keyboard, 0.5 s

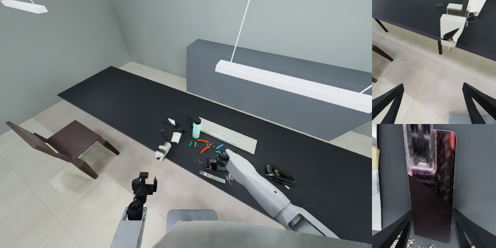R 250 898 277, 1 100 0, 11 0 99, 58. L -237 780 170, -7 62 78, 99 13 -1, 89. Base. Camera 916, 0 80 60, 100 0 0

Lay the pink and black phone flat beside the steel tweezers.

R> a2 f2 s1 z14
